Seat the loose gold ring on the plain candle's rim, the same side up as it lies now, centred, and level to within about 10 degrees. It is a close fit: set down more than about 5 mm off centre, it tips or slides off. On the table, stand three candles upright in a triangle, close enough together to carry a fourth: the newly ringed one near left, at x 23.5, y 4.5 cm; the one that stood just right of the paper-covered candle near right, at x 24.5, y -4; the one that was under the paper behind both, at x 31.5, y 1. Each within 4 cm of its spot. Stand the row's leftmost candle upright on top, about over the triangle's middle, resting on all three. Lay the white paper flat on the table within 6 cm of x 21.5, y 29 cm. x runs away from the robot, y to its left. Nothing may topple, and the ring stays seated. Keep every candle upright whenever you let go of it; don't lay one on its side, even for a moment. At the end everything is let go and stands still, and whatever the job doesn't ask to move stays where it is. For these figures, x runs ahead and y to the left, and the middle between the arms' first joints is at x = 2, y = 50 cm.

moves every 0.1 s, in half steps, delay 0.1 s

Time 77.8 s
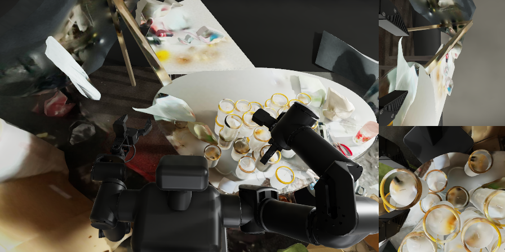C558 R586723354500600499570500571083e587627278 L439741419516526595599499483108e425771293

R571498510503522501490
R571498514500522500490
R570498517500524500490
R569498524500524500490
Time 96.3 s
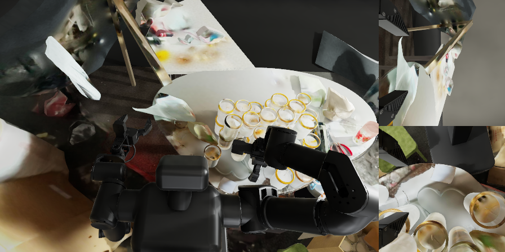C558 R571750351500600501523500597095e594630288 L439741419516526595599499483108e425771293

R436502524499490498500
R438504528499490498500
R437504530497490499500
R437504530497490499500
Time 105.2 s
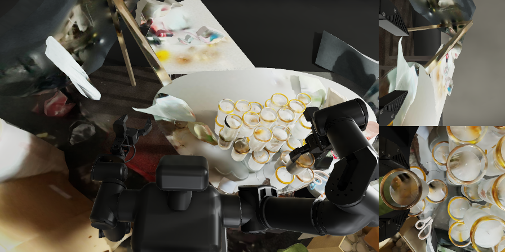C558 R620727352500600500600500510083e594630286 L439741419516526595599499483108e425771293

R508504503
R504506503
R501508502502504499490
R500508500
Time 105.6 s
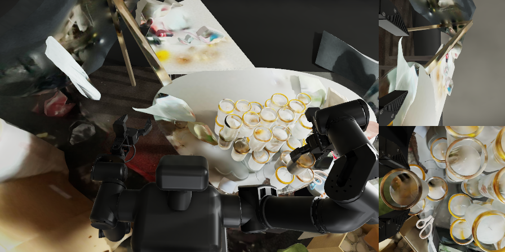C558 R621728352500600500600500507083e595630287 L439741419516526595599499483108e425771293

R502504499
hold
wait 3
R501502502
hold
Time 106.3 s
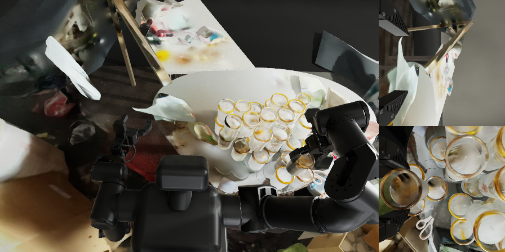C558 R621729352500600500600500506083e595630287 L439741419516526595599499483108e425771293

R500504500
R500504500
R500500500
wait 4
R500500500500500500520
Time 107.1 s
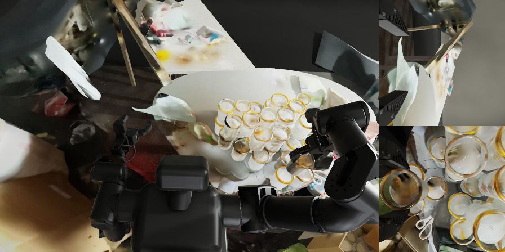C558 R621729352500600500600500506083e595630287 L439741419516526595599499483108e425771293

R500500500500500500520
R500500500500500500517
R500500500500500500508
R500486500
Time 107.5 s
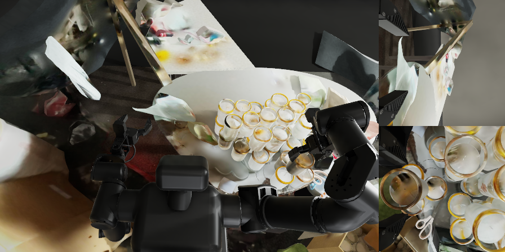C558 R621729352500600501600500506102e594630287 L439741419516526595599499483108e425771293

R500470500
R500452500
R501440502
R502440504
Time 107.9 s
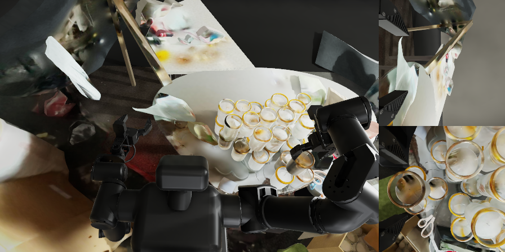C558 R621721352500600500600500506103e592629286 L439741419516526595599499483108e425771293

R499446503e466480499
R498470501e471484501
R504490498
hold
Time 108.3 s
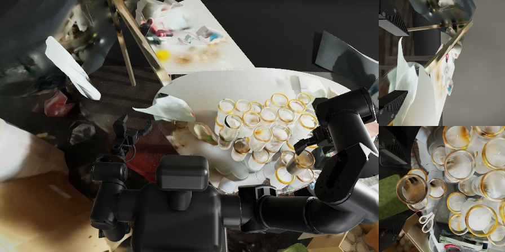C558 R621714353500600501600500506103e588627286 L439741419516526595599499483108e425771293

hold
hold
hold
hold
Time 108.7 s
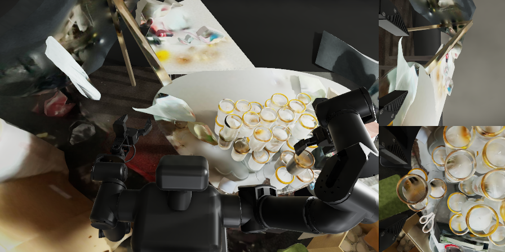C558 R621714352500600501600500506103e588627286 L439741419516526595599499483108e425771293

hold
hold
hold
hold
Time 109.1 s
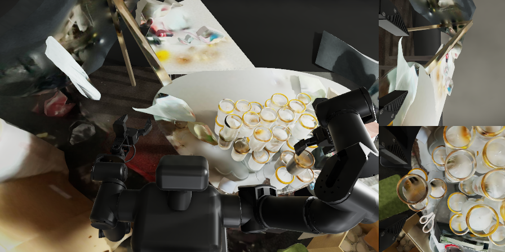C558 R621714352500600501600500506103e588626286 L439741419516526595599499483108e425771293

hold
hold
hold
hold
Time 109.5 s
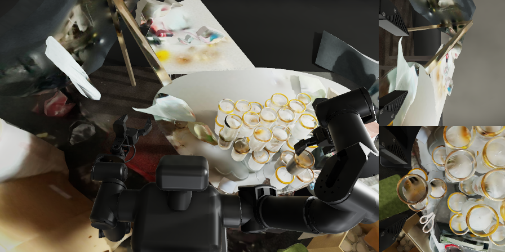C558 R621714352500600501600500506103e588626286 L439741419516526595599499483108e425771293

done
